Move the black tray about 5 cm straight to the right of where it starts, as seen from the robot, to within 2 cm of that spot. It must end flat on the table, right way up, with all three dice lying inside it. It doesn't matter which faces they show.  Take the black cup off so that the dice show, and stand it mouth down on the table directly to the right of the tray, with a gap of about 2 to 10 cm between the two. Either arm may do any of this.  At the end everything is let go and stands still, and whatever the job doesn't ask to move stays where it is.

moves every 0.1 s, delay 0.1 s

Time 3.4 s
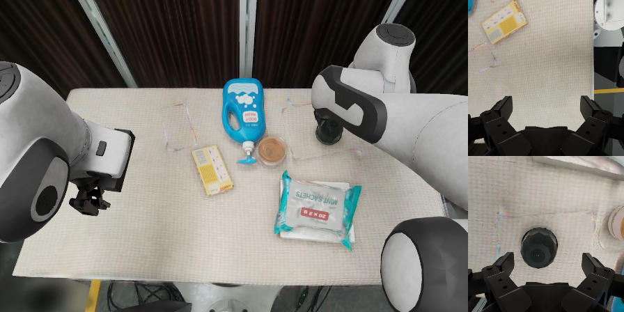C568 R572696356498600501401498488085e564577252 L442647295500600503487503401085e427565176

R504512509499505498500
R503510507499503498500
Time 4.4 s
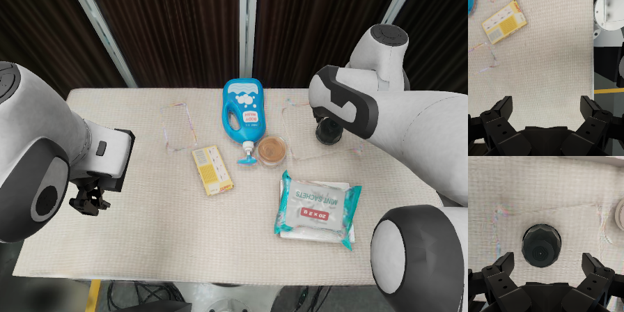C568 R573700359499600500400499492085e563580255 L442647295500600503487503401085e427565176

R502498498
R501498498
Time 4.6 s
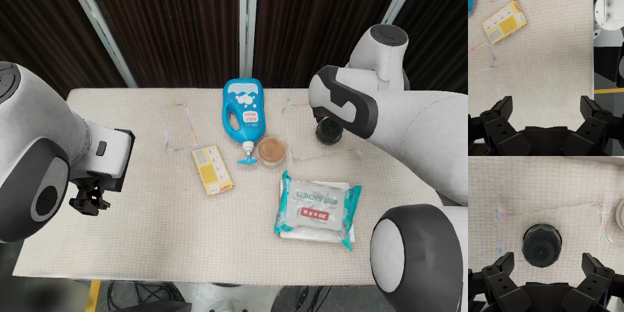C568 R573700359499600500400499492085e563580255 L442647295500600503487503401085e427565176

R500498498
R500498498
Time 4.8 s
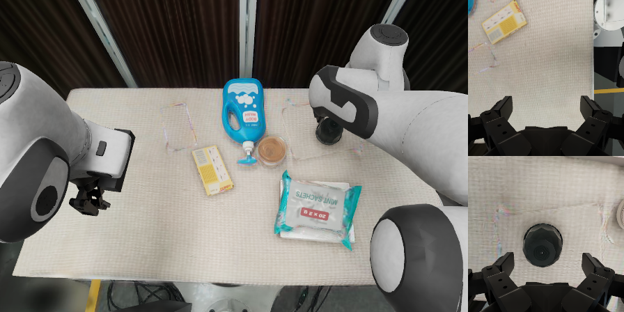C568 R573700359500600500400500492085e563580255 L442647295500600503487503401085e427565176

R500498498
R500498498
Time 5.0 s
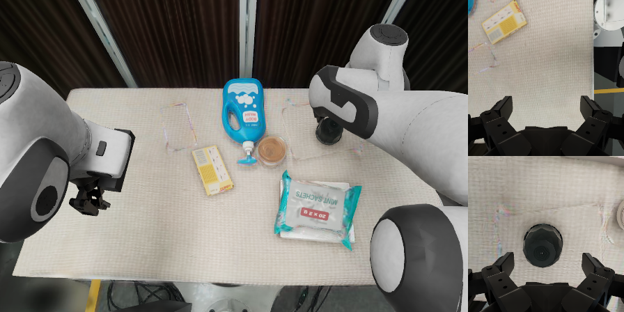C568 R573700359500600500400500492085e563580255 L442647295500600503487503401085e427565176

R500499498
R500499498
R500499499
R500499499
R500499499
R500499499
R500499499
R500499499
R500499499
R502501501
R504504504
R505510506
R507517508
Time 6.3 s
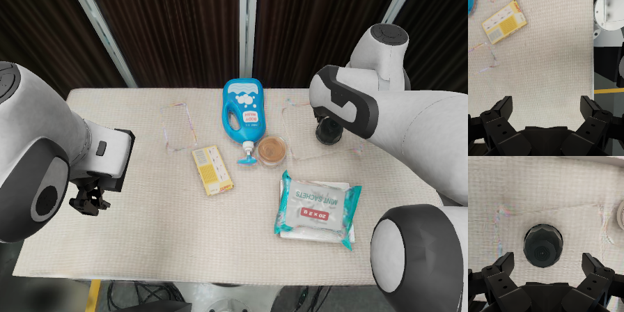C568 R574699359500600500400500492085e563580255 L442647295500600503487503401085e427565176

R506529509
R505539510
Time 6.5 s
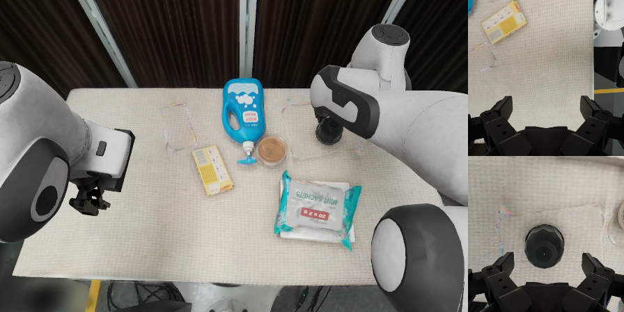C568 R574701358500600499400499493085e563581256 L442647295500600503487503401085e427565176

R504537511
R503537512
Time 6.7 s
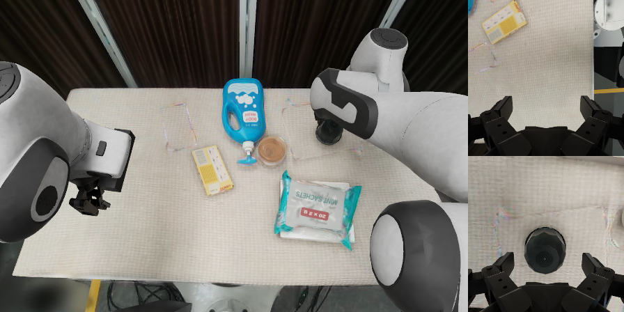C568 R574705358499600498400499493085e564582257 L442647295500600503487503401085e427565176

R503533512
R503529512
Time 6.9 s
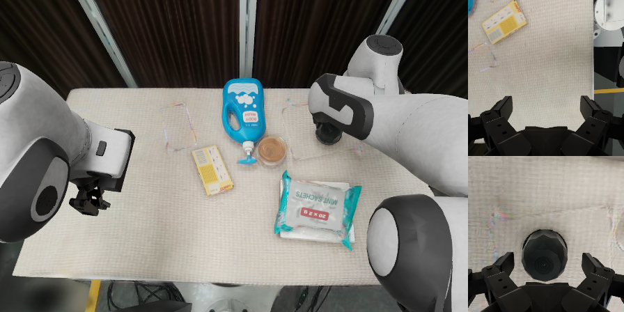C568 R574709358499600498400499493085e564584259 L442647295500600503487503401085e427565176

R503525512
R503522512503499499500
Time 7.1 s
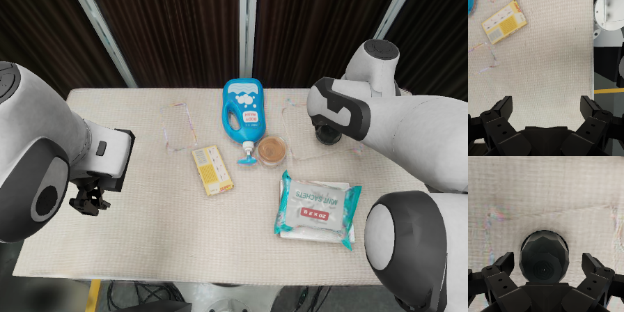C568 R574712358499600498400499493085e564586260 L442647295500600503487503401085e427565176

R503520511503499499500
R503520511
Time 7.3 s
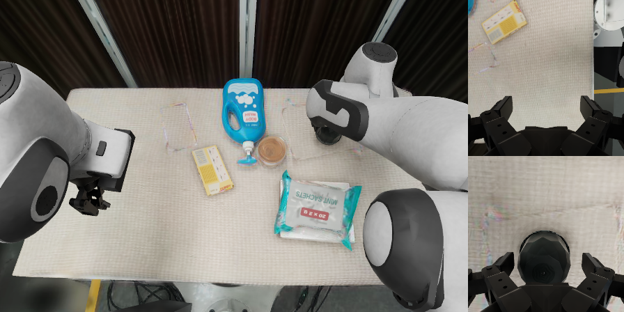C568 R574714358499600498400499493085e564587261 L442647295500600503487503401085e427565176

R503520510
R503520510
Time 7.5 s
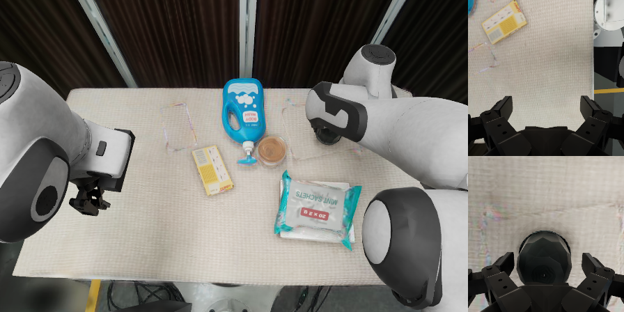C568 R574715358499600498400499493085e564587261 L442647295500600503487503401085e427565176

R503518510
R503515510
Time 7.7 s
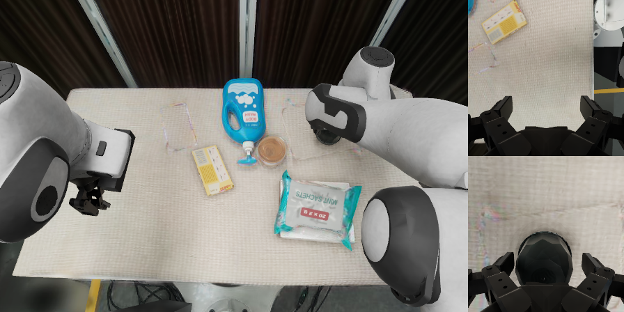C568 R574717358499600498400499493085e565588262 L442647295500600503487503401085e427565176

R503512510
R503510511
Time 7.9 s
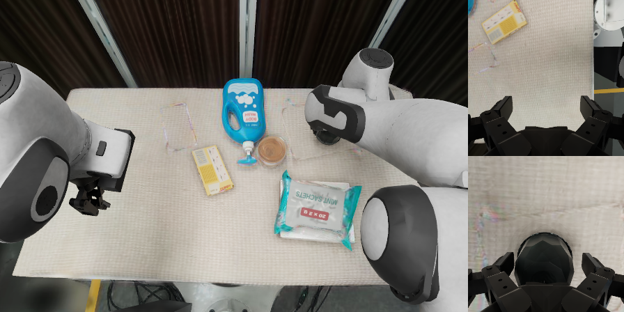C568 R575717358499600498400499493085e565588262 L442647295500600503487503401085e427565176

R502509511
R502509509
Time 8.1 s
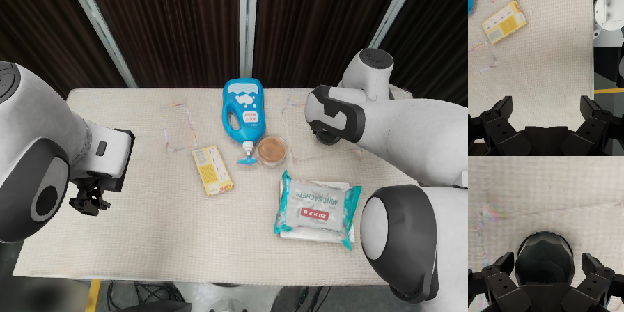C568 R575718359499600499400499493085e565589263 L442647295500600503487503401085e427565176

R501508506
R500505503
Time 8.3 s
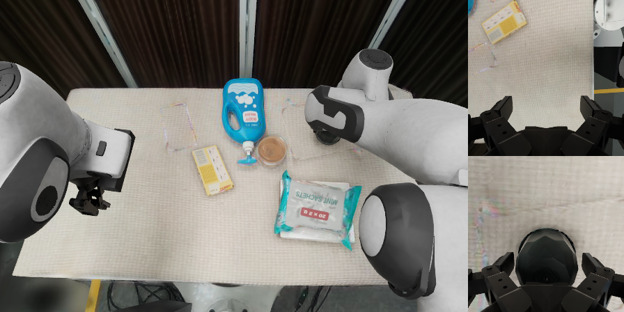C568 R575719361500600500400500493085e565590264 L442647295500600503487503401085e427565176

R499501501
R499498500
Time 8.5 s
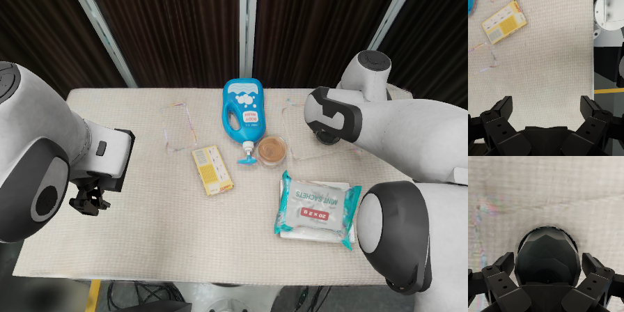C568 R575721361500600500400500493085e565591264 L442647295500600503487503401085e427565176

R499497499
R500497498
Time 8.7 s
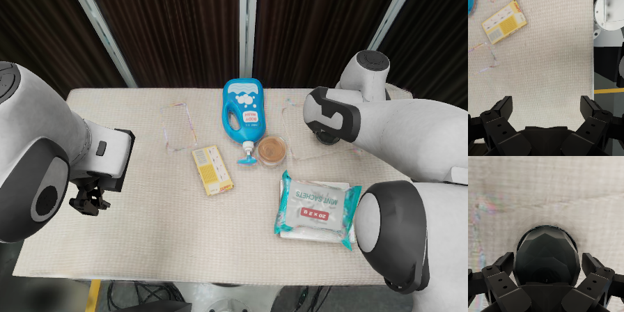C568 R575720361500600500400500492085e564591264 L442647295500600503487503401085e427565176

R501497498
R501498497
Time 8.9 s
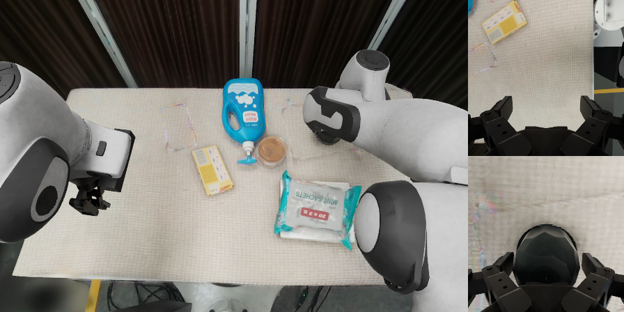C568 R575720361500600500400500492085e564591264 L442647295500600503487503401085e427565176

R500498497
R499498497
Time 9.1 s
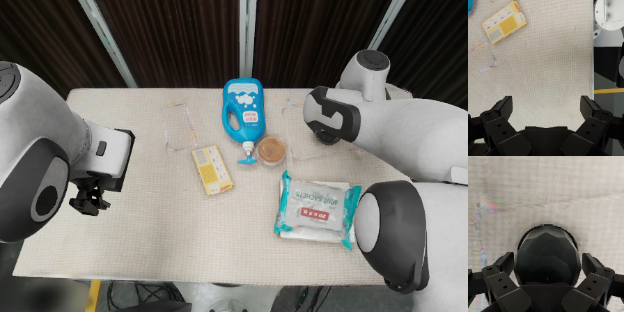C568 R575720361500600500400500492085e564591264 L442647295500600503487503401085e427565176

R499498498
R499498498
R499498498
R499498498
R499498497
R499498497
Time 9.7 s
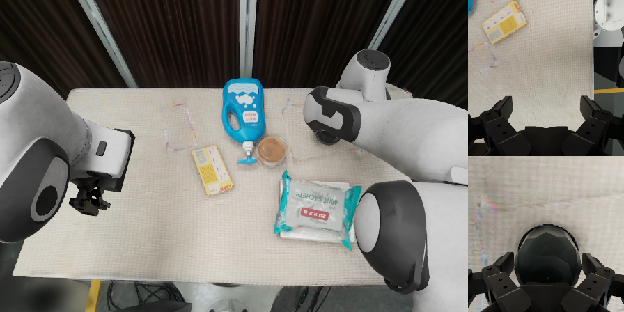C568 R575720362500600501400500492085e564591264 L442647295500600503487503401085e427565176

R499499497
R499500497
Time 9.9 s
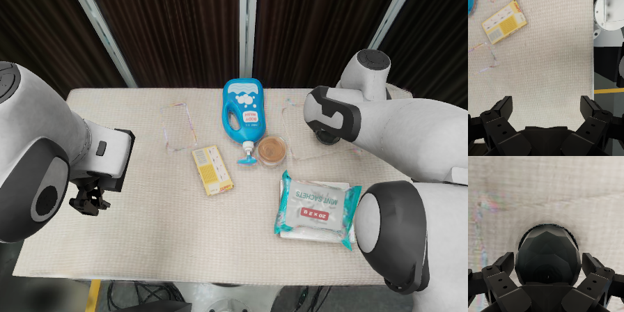C568 R575720362500600501400500492085e564591264 L442647295500600503487503401085e427565176

R499500497
R499500497
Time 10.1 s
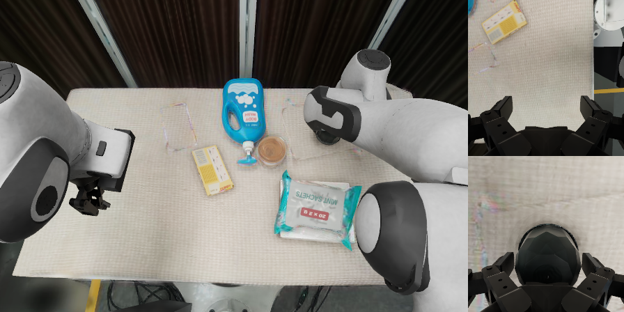C568 R575720361500600501400500492085e564591264 L442647295500600503487503401085e427565176

R499500498
hold
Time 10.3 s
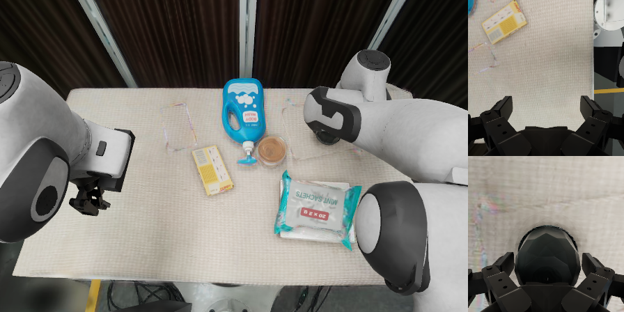C568 R575720361500600500400500492085e564591264 L442647295500600503487503401085e427565176

hold
hold
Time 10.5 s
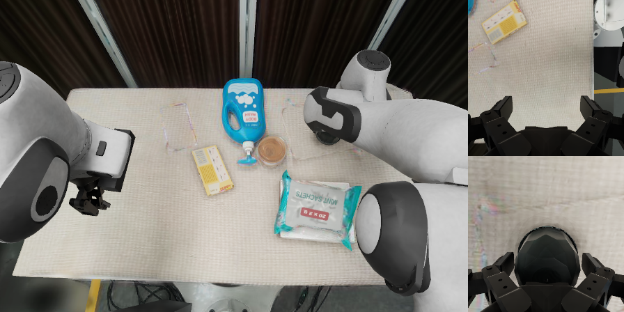C568 R575720361500600500400500492085e564591264 L442647295500600503487503401085e427565176

hold
R499500500500500501460
R499500500500500501460
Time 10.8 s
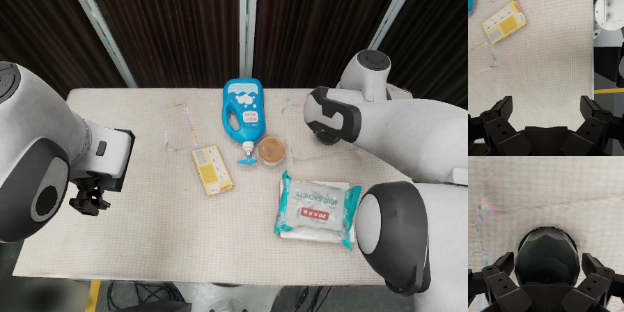C568 R575720361500600500400500492083e564591264 L442647295500600503487503401085e427565176

R499500501500500501460
R499500501500500501460
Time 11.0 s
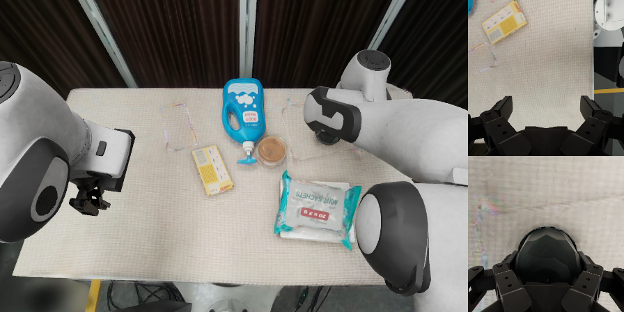C568 R575719361500600500400500492068e564590264 L442647295500600503487503401085e427565176

R499501501500500501460
R499501501500500501460
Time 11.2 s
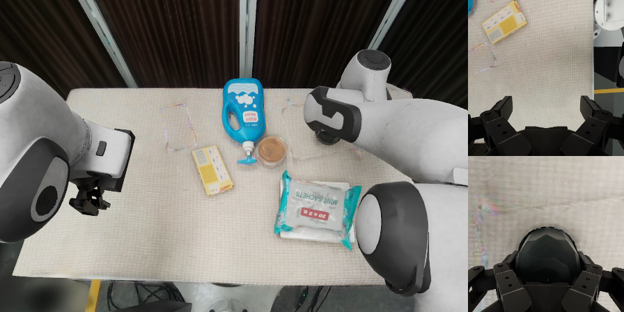C568 R575720361500600500400500491068e564590264 L442647295500600503487503401085e427565176

R499501501500501501460
hold
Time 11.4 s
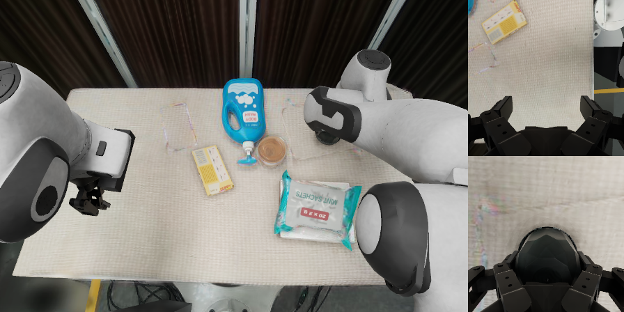C568 R575720361500600500400500491068e564590264 L442647295500600503487503401085e427565176

hold
hold
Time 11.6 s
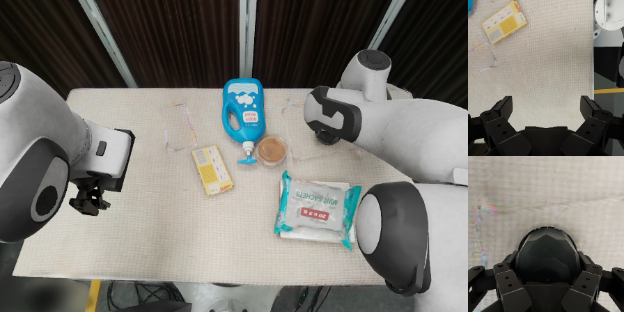C568 R575720361500600500400500492068e564590264 L442647295500600503487503401085e427565176

hold
R504501501
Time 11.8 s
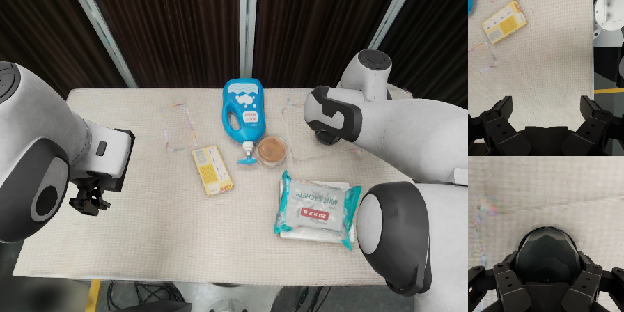C568 R575720361499600500400499492068e565590264 L442647295500600503487503401085e427565176

R508501501
R516501501
R522501501
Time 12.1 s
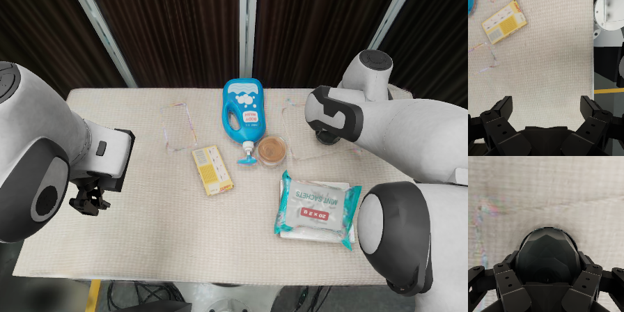C568 R576720360499600500400499492068e565590264 L442647295500600503487503401085e427565176

R527501502
R530500502
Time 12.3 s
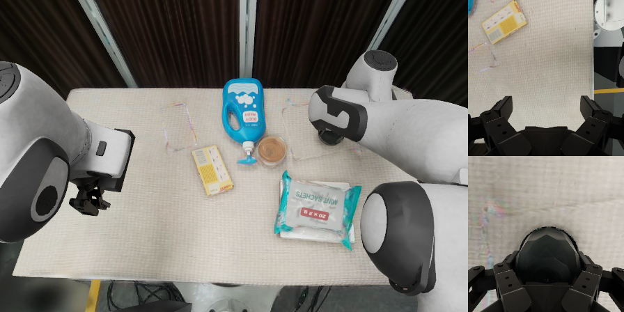C568 R580719360499600500400499492068e566590264 L442647295500600503487503401085e427565176

R526501503
R522501505
